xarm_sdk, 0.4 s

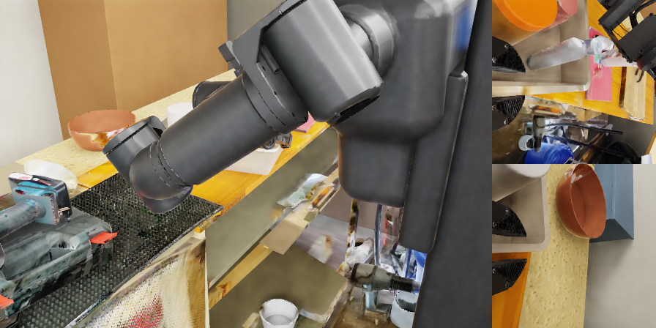R 614 -326 317, 83 26 -50, 26 -96 -7, 27. L 304 -252 321, 24 -77 -58, -96 -26 -5, 27. Camera -201 722 804, 47 -76 -45, -85 -52 0
right.set_servo_cartesian([613.6, -326.3, 317.3, -171.7, -59.7, 7.7])
right.set_gripper_position(220)
left.set_servo_cartesian([303.8, -252.4, 320.8, -174.8, -54.2, -79.0])
left.set_gripper_position(215)

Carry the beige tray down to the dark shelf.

right.set_servo_cartesian([614.1, -323.5, 309.0, -170.9, -59.7, 7.4])
right.set_gripper_position(0)
left.set_servo_cartesian([301.8, -254.4, 311.3, -175.6, -53.9, -78.3])
left.set_gripper_position(0)
